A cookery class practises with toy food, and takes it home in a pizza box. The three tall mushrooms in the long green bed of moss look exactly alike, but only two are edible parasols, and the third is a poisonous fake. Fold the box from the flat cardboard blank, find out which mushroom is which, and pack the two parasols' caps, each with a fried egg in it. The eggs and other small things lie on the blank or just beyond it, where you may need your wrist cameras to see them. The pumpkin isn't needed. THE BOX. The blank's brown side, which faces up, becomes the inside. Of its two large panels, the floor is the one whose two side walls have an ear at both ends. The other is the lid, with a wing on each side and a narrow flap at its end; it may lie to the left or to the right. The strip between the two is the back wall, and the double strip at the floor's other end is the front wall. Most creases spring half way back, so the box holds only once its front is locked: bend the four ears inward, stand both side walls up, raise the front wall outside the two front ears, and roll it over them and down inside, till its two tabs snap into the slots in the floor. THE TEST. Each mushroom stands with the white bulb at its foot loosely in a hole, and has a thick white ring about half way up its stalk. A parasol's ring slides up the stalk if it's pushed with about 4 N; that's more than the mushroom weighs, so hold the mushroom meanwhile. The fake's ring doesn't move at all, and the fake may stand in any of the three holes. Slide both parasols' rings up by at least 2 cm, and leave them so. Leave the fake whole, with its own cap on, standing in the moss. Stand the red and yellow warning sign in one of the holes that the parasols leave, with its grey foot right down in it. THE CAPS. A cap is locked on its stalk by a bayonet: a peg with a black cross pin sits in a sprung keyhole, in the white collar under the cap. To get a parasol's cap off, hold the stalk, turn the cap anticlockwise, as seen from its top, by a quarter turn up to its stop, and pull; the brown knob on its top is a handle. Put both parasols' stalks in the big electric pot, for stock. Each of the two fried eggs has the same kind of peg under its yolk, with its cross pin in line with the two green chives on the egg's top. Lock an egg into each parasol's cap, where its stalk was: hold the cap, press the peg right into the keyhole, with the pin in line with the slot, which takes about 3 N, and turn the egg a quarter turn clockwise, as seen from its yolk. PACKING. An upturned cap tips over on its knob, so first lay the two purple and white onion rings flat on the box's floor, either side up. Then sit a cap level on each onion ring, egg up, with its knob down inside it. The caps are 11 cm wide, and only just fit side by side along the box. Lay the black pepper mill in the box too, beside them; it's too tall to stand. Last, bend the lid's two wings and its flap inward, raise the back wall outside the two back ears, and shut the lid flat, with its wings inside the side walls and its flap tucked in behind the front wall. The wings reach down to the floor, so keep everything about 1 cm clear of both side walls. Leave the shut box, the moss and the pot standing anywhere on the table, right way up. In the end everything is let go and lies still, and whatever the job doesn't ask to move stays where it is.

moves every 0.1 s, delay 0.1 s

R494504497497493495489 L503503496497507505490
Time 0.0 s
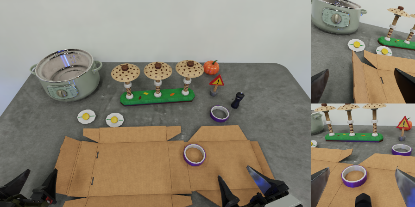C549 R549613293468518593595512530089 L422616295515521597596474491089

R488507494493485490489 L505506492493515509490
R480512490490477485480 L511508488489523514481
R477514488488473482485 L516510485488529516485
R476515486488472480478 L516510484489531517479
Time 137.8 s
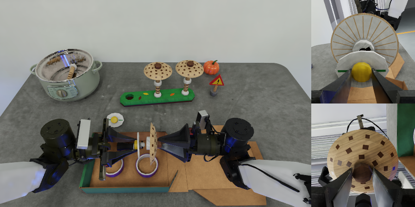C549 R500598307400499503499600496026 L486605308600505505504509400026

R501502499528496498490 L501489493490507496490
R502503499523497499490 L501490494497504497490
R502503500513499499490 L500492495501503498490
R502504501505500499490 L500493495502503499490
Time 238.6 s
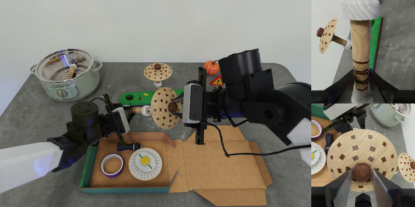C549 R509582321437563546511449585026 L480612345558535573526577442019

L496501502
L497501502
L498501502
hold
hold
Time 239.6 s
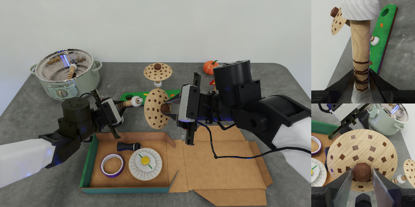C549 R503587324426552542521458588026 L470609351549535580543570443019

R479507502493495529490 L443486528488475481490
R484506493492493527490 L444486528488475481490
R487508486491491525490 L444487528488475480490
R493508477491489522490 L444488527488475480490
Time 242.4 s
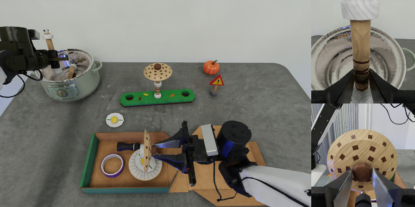C549 R497599300400500500500503600026 L405595394496557582600499505019

R500501503 L499539520489500500490
R500502502 L500544511487500500490
R500502502 L500542505487500500490
R500502503 L501538504489500500490
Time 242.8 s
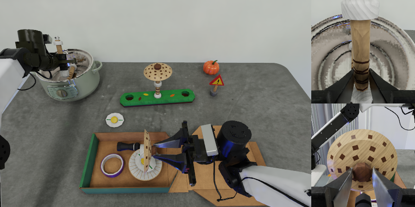C549 R497599300400500500500503600026 L405607400497566575600499505019

R500501503 L501523501493500500530
R500502502 L501511499496500500530
R500502502 L501502498498500500524
R500502503 L501504499499500500506
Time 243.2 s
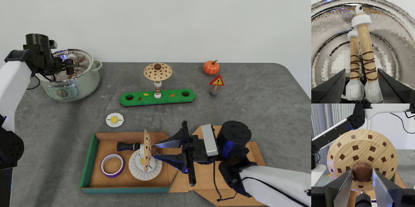C549 R497599300400500500500503600026 L405613401497571571600499505047

R500501503 L501507499
R500502502 L501505499
R500502502
R500501503
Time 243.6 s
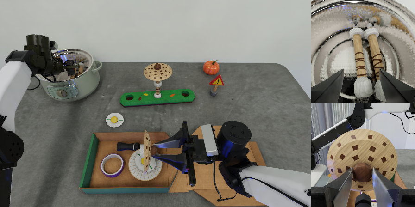C549 R497599300400500500500503600026 L405615401497572570600499505048

R500501503
R500502502
R500502502
R500501503
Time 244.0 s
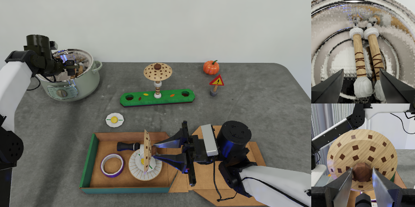C549 R497599300400500500500503600026 L405615401497571570600499505048

R500501503
R500502502
R500502502
R500501503
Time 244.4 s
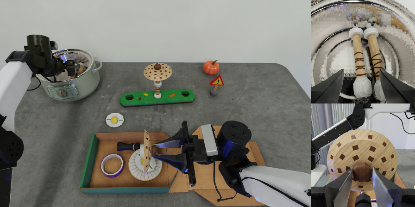C549 R497599300400500500500503600026 L405615401497571570600499505048

R500501503
R500502502
R500502502
R500502503
R500501503
R500502502
R500502502
R500502503
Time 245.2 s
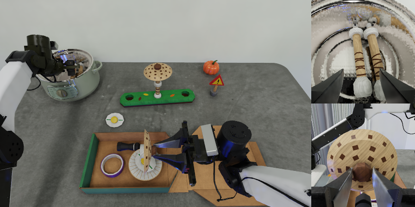C549 R497599300400500500500503600026 L405615401497572570600499505048

R500501503
R500501502
R500502502
R500502502
R500501503
R500501503
R500502503
R500502502
R500502502
R500502502
R500501503
R500501503
R500502503
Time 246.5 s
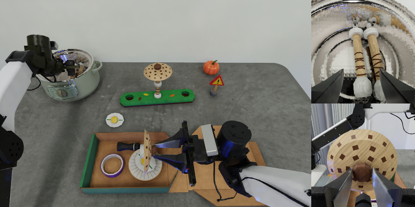C549 R497599300400500500500502600026 L405615401497571570600499505048

R500502502
R500502502
R500502502 L501485490
R500501503 L501470480
R500501503 L507457471500501500500
R500501503 L513459465
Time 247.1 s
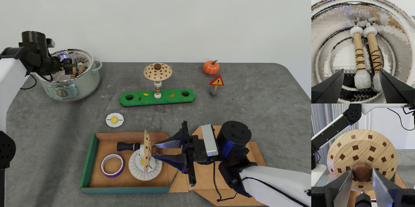C549 R497599300400500500500503600026 L406608396497572570600499505048

R500502502 L530477459495502500500
R500502502 L543489456492502500500
R500501502 L551499453491502500500
R500500502 L551504451491502500500
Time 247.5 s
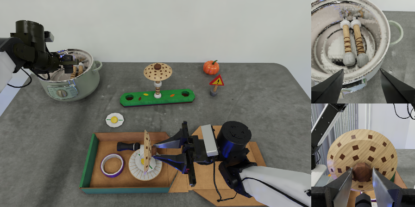C549 R497599300400500500500503600026 L421598378499576565600500502048

R500501502 L547513453492501500500
R500501502 L546521455492501500500
R500501502 L543530459493501500500
R500501502 L542534461495500500500
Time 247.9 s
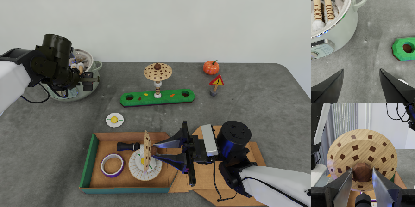C549 R497599300400500500500503600026 L440605359501583556600500498048

R500501502 L539537464495500500500
R500501502 L538538466496500500500
R500501502 L529530473497500499500
R500501502 L522521481498499499500
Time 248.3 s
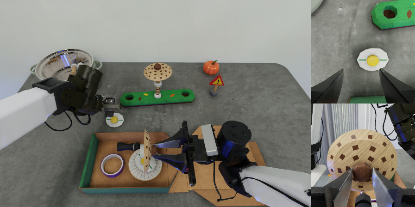C549 R497599300400500500500503600026 L455621345502587549600500495048

L510508492
L503502498
L498499501
L498499501
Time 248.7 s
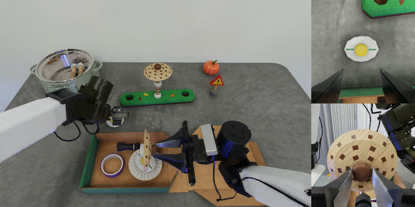C549 R497599300400500501501503600026 L458623343502587549600499496048

L498500500
L498500500
L498499501
L498499501
L498499501
L498499501
L498499501
L498499501
L498499501
L499514510500500500500
L500529519499501500500
L501536522
L502532520500503500500
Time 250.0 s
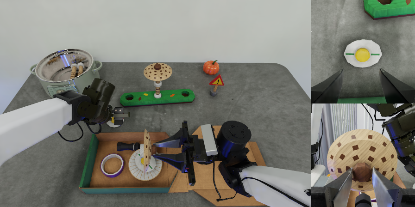C549 R497599300400500501501503600026 L457632348501588548600500498048

L504521516501503499500
L504515512
L503512509500501499494
L503512507500501499494
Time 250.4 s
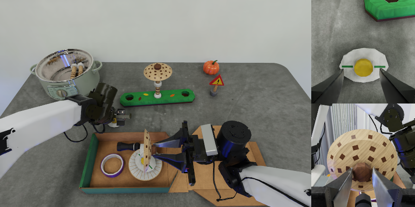C549 R497599300400500501501503600026 L457638353502587549600500496046

L502508503
L502504501
L502502500
L502502500
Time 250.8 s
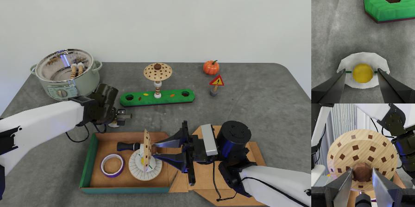C549 R497599300400500501501503600026 L457640354502587549600500497043

L501502499
L501502499
L502502499
L502502499
L502502499
L502502499
L502502499
L501502500
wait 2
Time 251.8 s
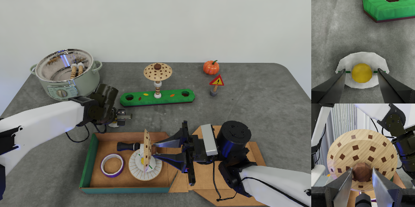C549 R497599300400500501501503600026 L458641354503587549600499496043

hold
L500500500500500500460
L500500500500500500460
L500500500500500500472
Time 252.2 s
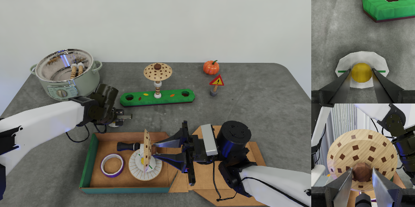C549 R497599300400500501501503600026 L458641354503587549600499495026

L500500500500500500475
L500500500500500500475
L500500500500500500475
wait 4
L500483500
L500466500
L500453496501503499490
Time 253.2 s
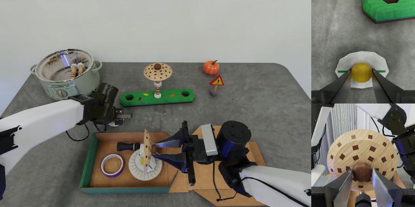C549 R497599300400500501501503600026 L458635355503587549600499495026

L501452492502505498490
L503466481506512493490
L506478473510519489490
L510484470514524485490
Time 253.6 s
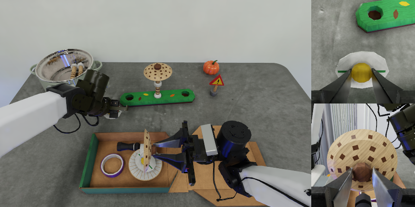C549 R497599300400500501501503600026 L458622348516583553598492482026

L513483471517527483490
L514482470518528482490
L514481469519529482490
L515481468519529482490
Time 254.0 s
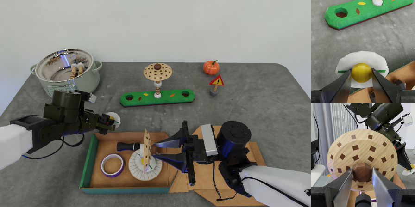C549 R497599300400500501501503600026 L461619337547568556586480453026

L515481466520529482490
L514481465520529481490
L513480464519530481490
L513480463519530482490
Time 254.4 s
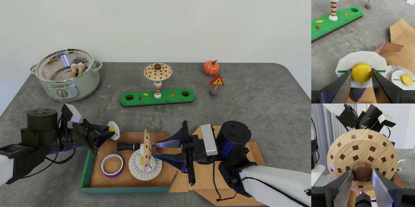C549 R497599300400500501501503600026 L465614323581539544555476420026

L512480461520530482490
L510482461519528482490
L509483462518527483490
L507485469514522486490
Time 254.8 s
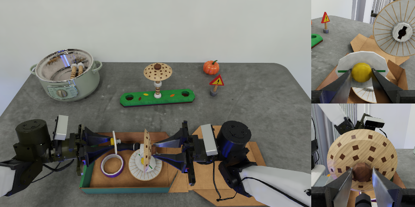C549 R497599300400500501501503600026 L469609310598512518519489402026

L505488475511517489490
L503491482507512493490
L502492485505509495490
L501496490502505497490
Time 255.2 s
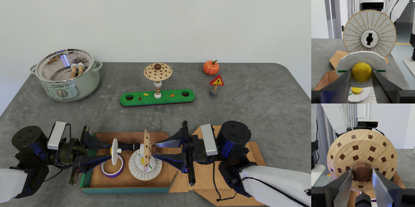C549 R497599300400500501501503600026 L470606303600500501501499400026

L501498493
L501499496
L501500497
L501500497
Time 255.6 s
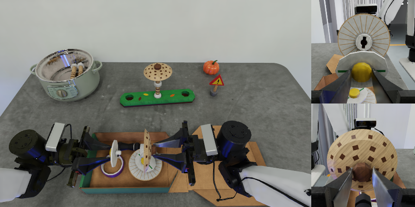C549 R497599300400500501501503600026 L471606302600498500500501400026

L501500497
L500500497
L500500498
L500500498
L500501498
L500501498
L500500498
L500500497
L500500497
R500500499510500500490 L507495497499501502490
R500500499520500499490 L513490497499501503490
R500500499532500499490 L520489498499500504490
R500500498540501498490 L522491499498498504490
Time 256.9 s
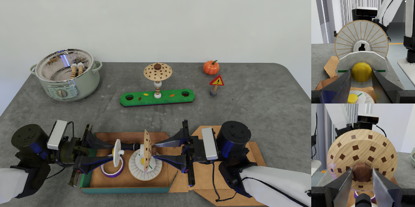C549 R497599300400501501501482598026 L475602301600501498498501400026

R500499498545501498490 L522495499499499503490
R499499498546500498490 L520499500
R499500498547499498490 L511501500
R499500497547500498490 L504500500
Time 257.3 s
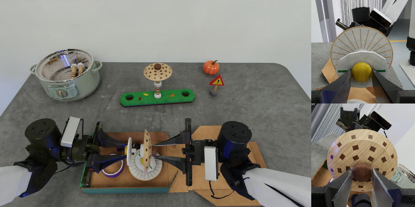C549 R497600300400502503501438578026 L482600301600503499499501400026

R499500497546500498490
R499499497545500498490
R499499498536500499490
R499499498527499499490
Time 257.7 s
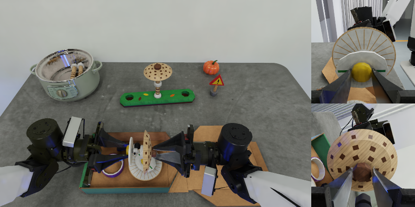C549 R497601300400503505499404528026 L482600302600503499499501400026

R499499499515499500490
R499500499506500500490
hold
hold
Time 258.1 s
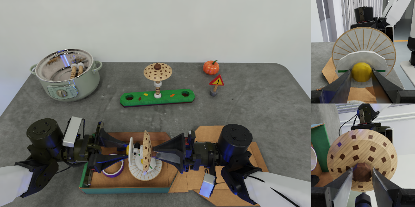C549 R497601300400503505498401515026 L482600301600504499499501400026

hold
R499499498
hold
hold
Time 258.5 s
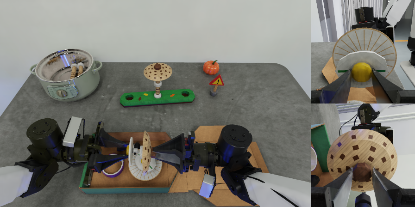C549 R497601300400502505498401515026 L482600301600504499499501400026

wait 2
L501501497
L502502495
L502501497
hold
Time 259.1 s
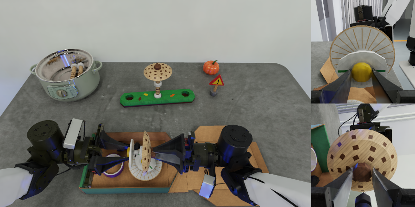C549 R496600300400502505498401515026 L483601300600504499499500400027

hold
hold
L500497500502500500490
L500496500503499500490
L500498501
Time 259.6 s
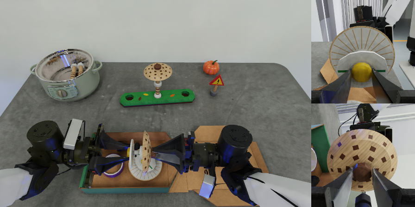C549 R496600300400502505498401515026 L483600300600504500500501400027

hold
hold
hold
hold
hold
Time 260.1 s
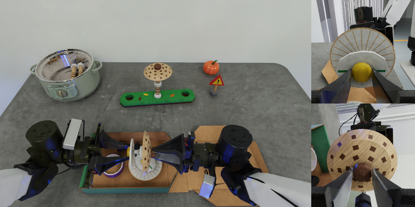C549 R497600300400502505498401515026 L483600300600504500500502400027

L500501500499500500490
hold
hold
hold
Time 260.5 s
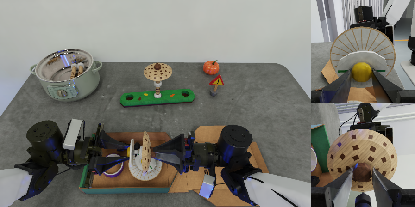C549 R496600300400502505498401515026 L483600300600504500500502400027

hold
L503500500
L507500499
L509500499
L509499501
L509499501499500500490
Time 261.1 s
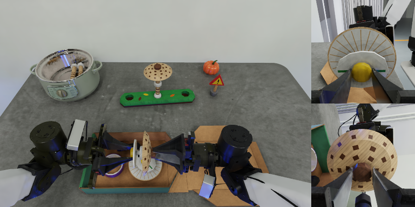C549 R497600300400502505498401515026 L486601300600504500500502400027

L509499500
L506500500
L503500500
L502499500
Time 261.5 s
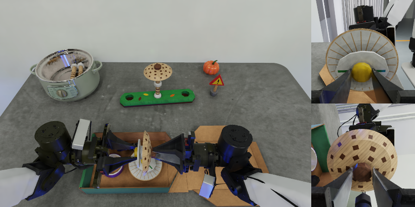C549 R497600300400502505498401516026 L487601300600504500500501400027

L502499499
L502500499
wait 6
L509499499
L516500499
L520499498
R495499497 L523499496
